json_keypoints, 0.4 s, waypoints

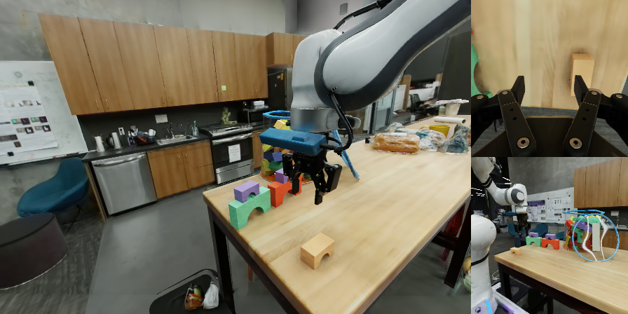R 402 143 124, 3 2 -100, -100 1 -3, 63. Camera 149 499 364, 81 -51 -29, -55 -83 -9
{"arm": {"points": [398.4, 140.5, 243.5, 443.5, 142.3, 124.7, 360.1, 142.9, 122.4]}}

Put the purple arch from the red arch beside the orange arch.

{"arm": {"points": [544.0, 43.9, 263.5, 585.2, 48.0, 143.3, 501.5, 40.9, 143.7]}}
